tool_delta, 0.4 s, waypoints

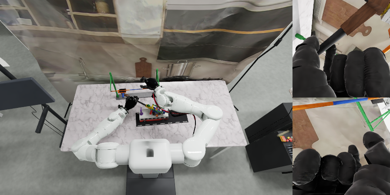R -61 980 727, -94 35 7, -4 8 -100, 26, tips 2 -144 198, -7 -165 188, -12 -132 120, 20 -127 119, 24 -145 107. L -134 1167 705, 19 72 67, 53 -65 54, 22, tips -11 142 207, -5 165 192, -15 134 118, 3 130 110, 11 131 104. Camera 1382, -2 85 52, 100 2 0

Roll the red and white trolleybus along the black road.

R500500500500500500503t501500500i500501500r500500500 L501503481500500500502t501501500i500499500r500500500
